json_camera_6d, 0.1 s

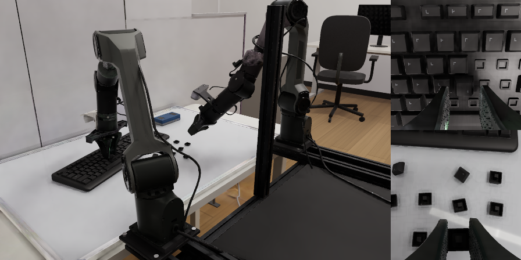R -8 -2 1069, -64 57 51, 37 -35 86, 16. L -269 69 1011, -5 93 36, 45 -30 84, 22. Camera 480, 0 -93 -36
{"right": {"position": [-0.008, -0.002, 1.069], "rotation": [-0.670, -0.742, -0.010, 0.373, -0.348, 0.860], "gripper": 0.016}, "left": {"position": [-0.269, 0.069, 1.011], "rotation": [-0.894, -0.207, 0.398, 0.445, -0.305, 0.842], "gripper": 0.022}}

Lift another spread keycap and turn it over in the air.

{"right": {"position": [-0.009, -0.003, 1.067], "rotation": [-0.672, -0.740, -0.020, 0.359, -0.349, 0.865], "gripper": 0.009}, "left": {"position": [-0.269, 0.068, 1.011], "rotation": [-0.894, -0.207, 0.397, 0.445, -0.305, 0.842], "gripper": 0.022}}
